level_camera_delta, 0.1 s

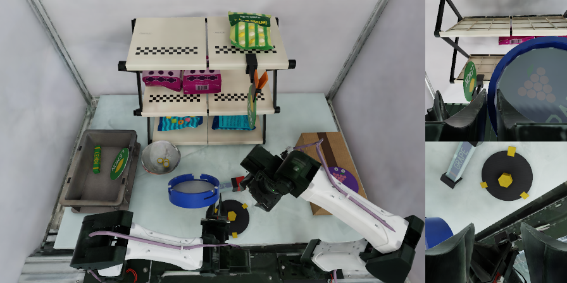R 123 714 299, -6 93 35, 70 29 -65, 55. L 22 735 293, 6 24 97, -100 -5 7, 10. Camera 925, 1 83 56, 100 -1 0

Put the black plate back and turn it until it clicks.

R489538504502493489501 L467504498497500514490
